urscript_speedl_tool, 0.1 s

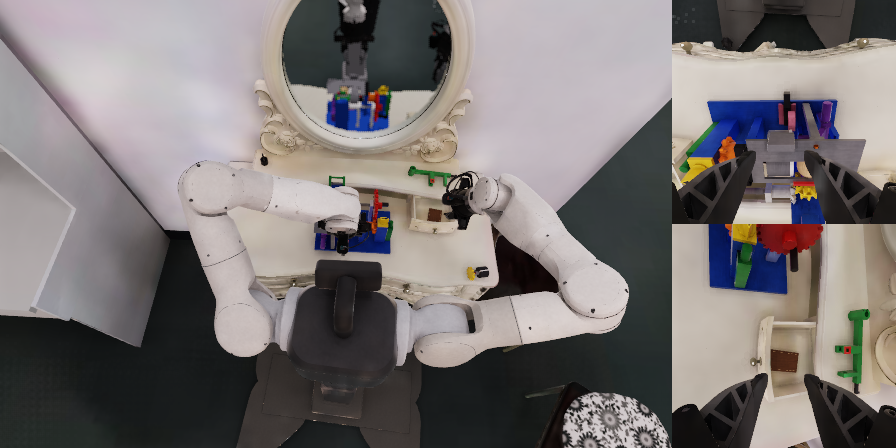R 349 1030 599, -22 90 37, 9 -36 93, 34. L 36 1049 529, 4 97 25, -100 2 8, 43. Camera 1242, 1 88 47, 100 -1 0

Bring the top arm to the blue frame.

speedl(in_tool([0.002, 0.034, 0.036, -0.26, 0.18, 0.40]), a=5) # right
rq_move(152) # right
speedl(in_tool([0.000, 0.000, 0.000, 0.00, 0.00, 0.00]), a=5) # left
rq_move(122) # left
